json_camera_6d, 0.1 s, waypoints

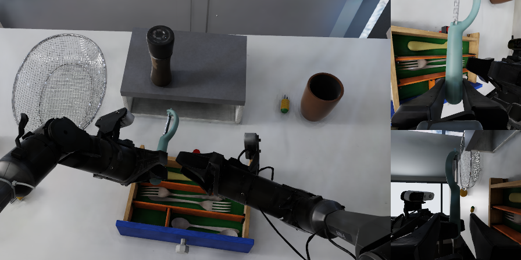R -17 63 760, -89 -33 32, 13 49 86, 42. L -73 82 756, 61 30 73, 79 -21 -58, 24. Camera 861, 3 -48 -87
{"right": {"position": [-0.017, 0.063, 0.760], "rotation": [0.441, -0.805, 0.398, 0.128, 0.494, 0.860], "gripper": 0.042}, "left": {"position": [-0.073, 0.082, 0.756], "rotation": [0.016, -0.931, 0.364, 0.790, -0.211, -0.575], "gripper": 0.024}}

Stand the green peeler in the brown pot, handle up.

{"right": {"position": [-0.042, 0.056, 0.768], "rotation": [0.448, -0.800, 0.400, 0.128, 0.499, 0.857], "gripper": 0.042}, "left": {"position": [-0.074, 0.081, 0.757], "rotation": [0.018, -0.930, 0.366, 0.791, -0.211, -0.574], "gripper": 0.000}}
